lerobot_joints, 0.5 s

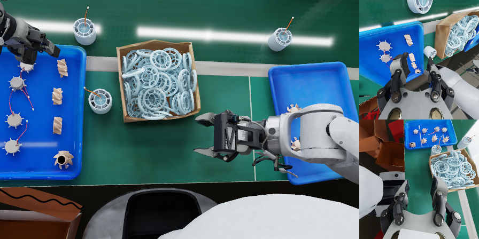R joints -63 -37 34 -124 -49 -24 34, 249 10 186, 7 82 -57, 100 -9 0, 56. L joints 30 -41 -29 -56 -9 -11 -77, 449 338 128, -4 -47 -88, -8 -88 47, 45. Camera 152 181 863, 19 -19 -96, -3 -98 19
{"right_j1.pos": -63.4, "right_j2.pos": -37.3, "right_j3.pos": 33.7, "right_j4.pos": -124.3, "right_j5.pos": -48.5, "right_j6.pos": -24.3, "right_j7.pos": 33.7, "right_grip.pos": 47, "left_j1.pos": 30.3, "left_j2.pos": -41.2, "left_j3.pos": -29.2, "left_j4.pos": -55.7, "left_j5.pos": -9.1, "left_j6.pos": -10.6, "left_j7.pos": -77.0, "left_grip.pos": 37}

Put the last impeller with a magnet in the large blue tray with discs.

{"done": true}
